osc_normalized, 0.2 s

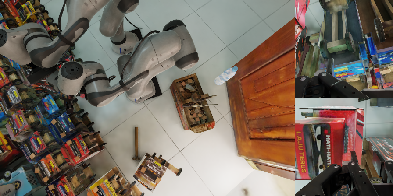R 396 64 366, 0 0 -100, 96 28 0, 28. L 348 250 388, 47 1 -88, 3 100 3, 88. Camera 13 528 1229, -7 -20 -98, -95 30 1

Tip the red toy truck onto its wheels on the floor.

[0.007, 0.000, -0.158, 0.000, 0.000, 0.000, 0.35, 0.000, 0.000, 0.000, 0.000, 0.000, 0.000, -1.00]
